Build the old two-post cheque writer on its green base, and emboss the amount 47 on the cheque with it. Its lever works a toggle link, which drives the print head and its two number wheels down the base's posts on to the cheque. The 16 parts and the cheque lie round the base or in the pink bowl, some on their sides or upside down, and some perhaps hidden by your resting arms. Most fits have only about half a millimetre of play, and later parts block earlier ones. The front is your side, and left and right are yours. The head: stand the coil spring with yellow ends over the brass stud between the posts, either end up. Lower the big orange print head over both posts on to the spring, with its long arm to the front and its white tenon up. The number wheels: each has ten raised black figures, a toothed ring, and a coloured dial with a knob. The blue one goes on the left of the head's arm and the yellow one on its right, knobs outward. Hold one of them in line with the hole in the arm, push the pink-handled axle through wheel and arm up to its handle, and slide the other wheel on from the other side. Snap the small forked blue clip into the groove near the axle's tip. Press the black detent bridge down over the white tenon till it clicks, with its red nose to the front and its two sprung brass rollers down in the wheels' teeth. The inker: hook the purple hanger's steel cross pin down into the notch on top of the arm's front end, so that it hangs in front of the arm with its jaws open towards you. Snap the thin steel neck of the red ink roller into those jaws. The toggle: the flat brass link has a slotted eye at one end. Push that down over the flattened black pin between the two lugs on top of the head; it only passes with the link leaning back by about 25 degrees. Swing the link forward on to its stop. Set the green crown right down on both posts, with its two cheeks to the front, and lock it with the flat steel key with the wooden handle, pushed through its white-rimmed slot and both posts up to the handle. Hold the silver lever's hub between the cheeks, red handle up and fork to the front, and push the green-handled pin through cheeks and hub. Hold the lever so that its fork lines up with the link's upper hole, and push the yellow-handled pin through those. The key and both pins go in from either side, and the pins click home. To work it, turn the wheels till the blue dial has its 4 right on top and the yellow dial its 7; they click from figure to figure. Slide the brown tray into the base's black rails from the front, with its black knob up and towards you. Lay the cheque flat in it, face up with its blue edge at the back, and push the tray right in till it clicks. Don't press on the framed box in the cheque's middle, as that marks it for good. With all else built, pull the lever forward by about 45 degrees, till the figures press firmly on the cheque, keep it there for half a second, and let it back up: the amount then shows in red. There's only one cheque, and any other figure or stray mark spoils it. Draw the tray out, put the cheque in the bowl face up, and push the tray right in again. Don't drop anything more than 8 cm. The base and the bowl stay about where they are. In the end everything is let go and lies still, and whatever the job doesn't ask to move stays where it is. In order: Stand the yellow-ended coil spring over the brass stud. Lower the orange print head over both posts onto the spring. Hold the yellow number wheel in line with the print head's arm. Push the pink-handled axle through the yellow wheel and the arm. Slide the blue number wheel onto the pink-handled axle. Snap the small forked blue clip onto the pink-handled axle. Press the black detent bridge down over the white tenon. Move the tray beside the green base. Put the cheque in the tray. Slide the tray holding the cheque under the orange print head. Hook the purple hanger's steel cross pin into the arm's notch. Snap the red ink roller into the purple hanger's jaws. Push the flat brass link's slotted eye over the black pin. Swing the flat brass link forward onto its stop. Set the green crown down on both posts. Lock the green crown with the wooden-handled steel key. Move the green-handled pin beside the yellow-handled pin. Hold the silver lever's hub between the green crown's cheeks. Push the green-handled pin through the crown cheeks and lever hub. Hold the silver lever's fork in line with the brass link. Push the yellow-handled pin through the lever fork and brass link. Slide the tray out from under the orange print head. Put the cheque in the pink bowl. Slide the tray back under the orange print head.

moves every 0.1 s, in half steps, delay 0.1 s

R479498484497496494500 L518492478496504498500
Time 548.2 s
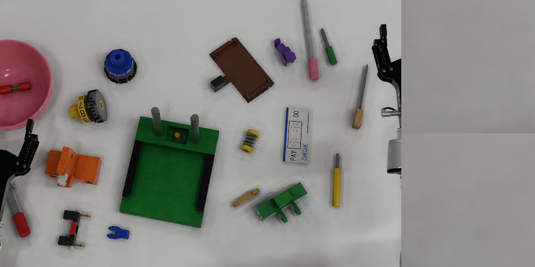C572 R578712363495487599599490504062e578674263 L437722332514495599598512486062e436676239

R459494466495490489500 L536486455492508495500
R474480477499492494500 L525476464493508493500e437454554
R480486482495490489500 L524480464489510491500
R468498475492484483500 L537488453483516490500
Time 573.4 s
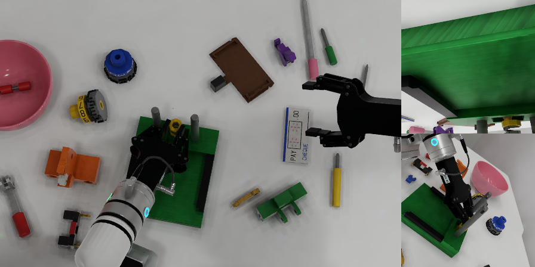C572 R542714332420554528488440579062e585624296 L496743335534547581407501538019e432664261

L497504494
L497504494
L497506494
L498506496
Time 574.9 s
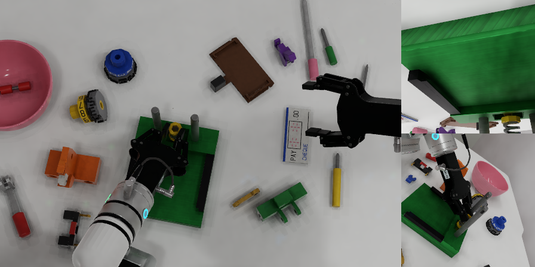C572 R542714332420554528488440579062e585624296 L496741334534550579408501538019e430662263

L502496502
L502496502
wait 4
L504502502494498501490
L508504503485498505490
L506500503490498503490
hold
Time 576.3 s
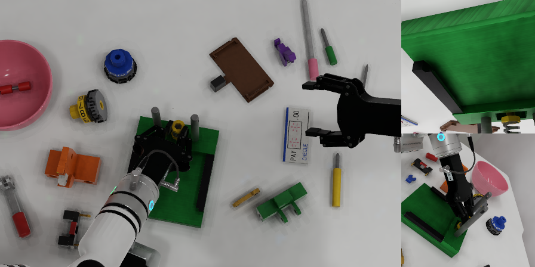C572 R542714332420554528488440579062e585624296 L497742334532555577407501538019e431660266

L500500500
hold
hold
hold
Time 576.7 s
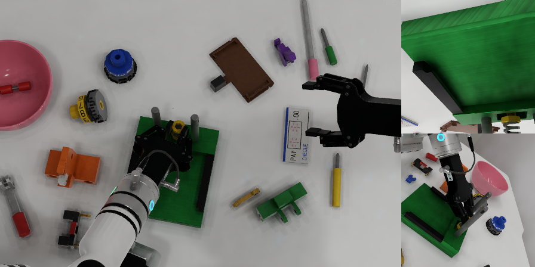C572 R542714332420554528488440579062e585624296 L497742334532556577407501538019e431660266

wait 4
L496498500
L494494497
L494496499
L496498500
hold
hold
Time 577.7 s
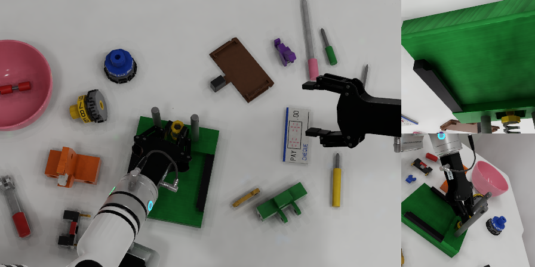C572 R542714332420554528488440579062e585624296 L497741334532556577407502538019e430660265

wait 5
L496502498510502497490
L495502493521502492490
L497506490513500495490
L503504492
L504502500
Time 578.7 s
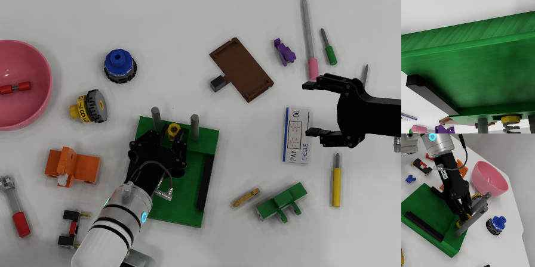C572 R542714332420554528488440579062e585624296 L496742333534548581408501538019e430664260

L502506500
L502508500
L502510498
L502516496
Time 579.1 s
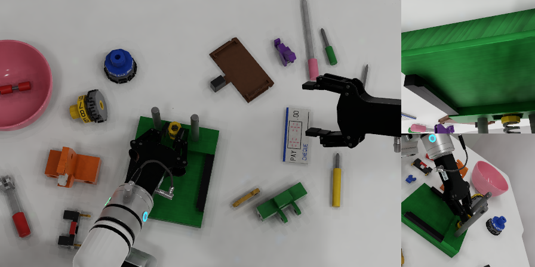C572 R542714332420554528488440579062e585624296 L496742334534547582407501538019e431665260

L500520496
L501520494
L501520494
L501516494
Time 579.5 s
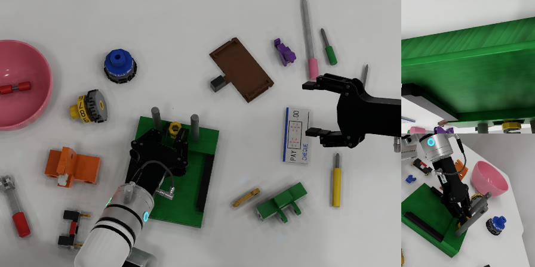C572 R542714332420554528488440579062e585624296 L496744334534546582407501538019e432666259

L501512494
L501510494
L501508492
L501508492
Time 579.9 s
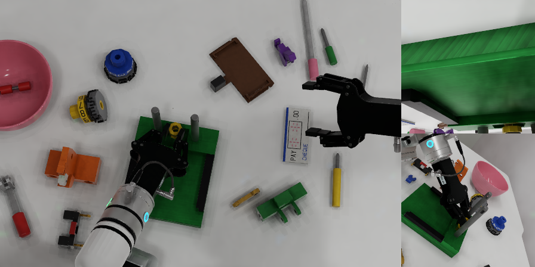C572 R542714332420554528488440579062e585624296 L496744334534546582407501538019e432666259

L501508494
L501510494
L501510492
L501504494
L501498494
L501494494
L500492496
L500492496
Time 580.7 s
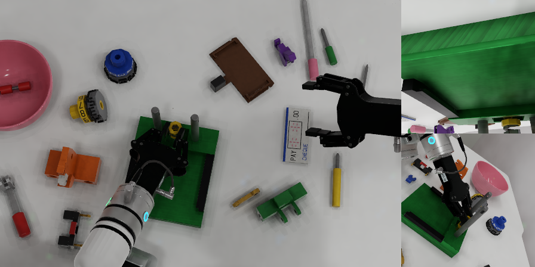C572 R542714332420554528488440579062e585624296 L496742334534546582407501538019e431665260

L500492496
L500494500
L502496504
L502498504
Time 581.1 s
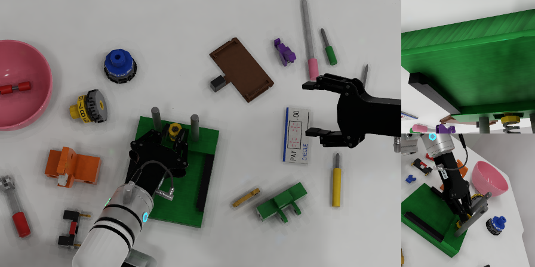C572 R542714332420554528488440579062e585624296 L496742333534548581408501538019e430664260

hold
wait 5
L502500502498500504490
L502502502493500507490
L504500502493500505490
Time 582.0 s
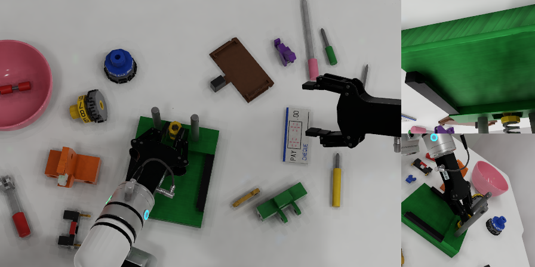C572 R542714332420554528488440579062e585624296 L496742334533550580407500538019e430664261

hold
L498502500
L498506500
L498510500
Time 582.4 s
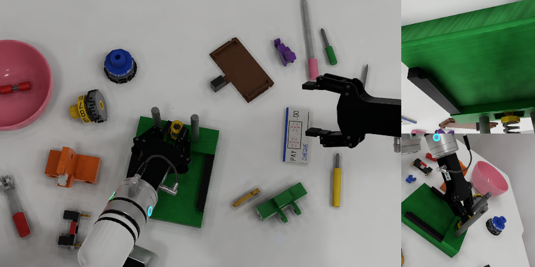C572 R542714332420554528488440579062e585624296 L497742334532552580407499538019e431662263

L500512498
L500514496
L501518494
L500500500
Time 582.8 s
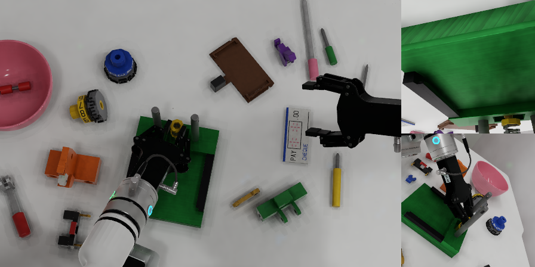C572 R542714332420554528488440579062e585624296 L497743335532551580407499538019e432663262

L500500500500500500490
hold
L498504498
L496502496
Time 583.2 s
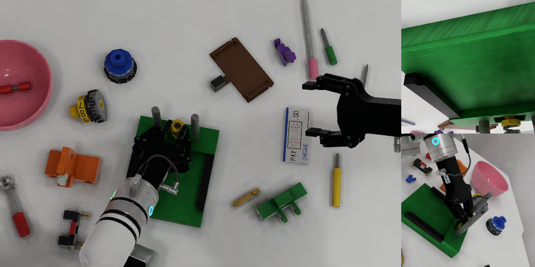C572 R542714332420554528488440579062e585624296 L497743335532551580407499538019e432663262

L497500494
L497500494
L495502493
L494502495
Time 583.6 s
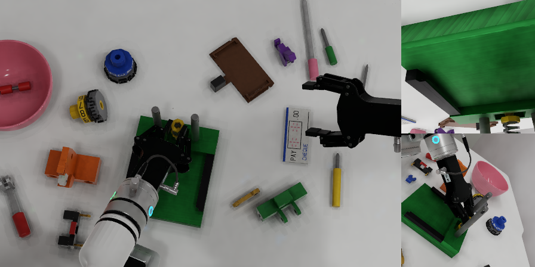C572 R542714332420554528488440579062e585624296 L497742335532550580407499538019e432663262

L496504498
L496504498
L496504498
L496504498
L496502498
L499498494
L499494492496500500490
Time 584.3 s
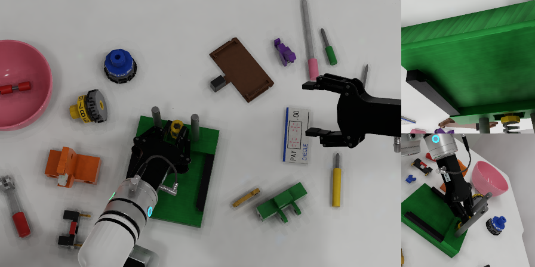C572 R542714332420554528488440579062e585624296 L497742334532551580407499538019e431663262

L497496494
L496498502
hold
hold
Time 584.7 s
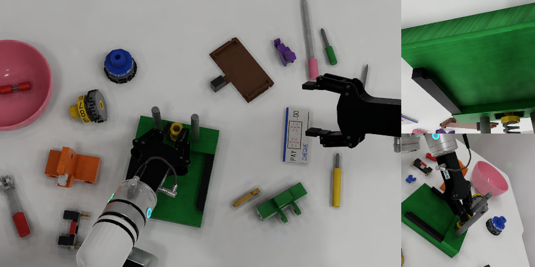C572 R542714332420554528488440579062e585624296 L497741333532552579407500538019e430662262

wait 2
L500500500504500498490
L502500502508500499490
L502504498
L502502496
L500504498
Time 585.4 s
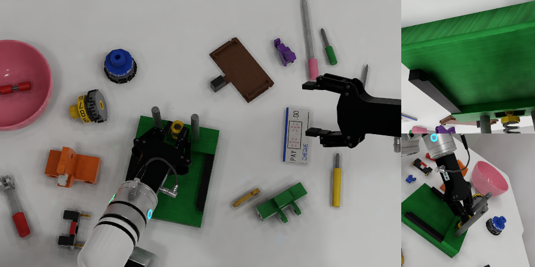C572 R542714332420554528488440579062e585624296 L497741334533549581407499538019e431664261

L500510498
L500512496
L501512494
L501514494
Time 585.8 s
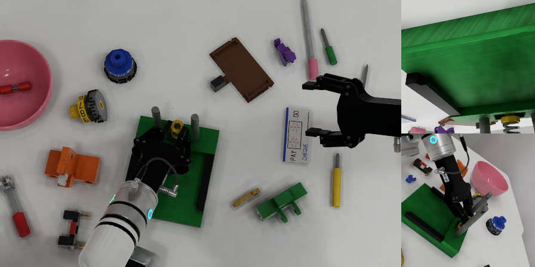C572 R542714332420554528488440579062e585624296 L497742335532548582407499538019e432665261

L501518494
L499520494
L499522492
L499518492
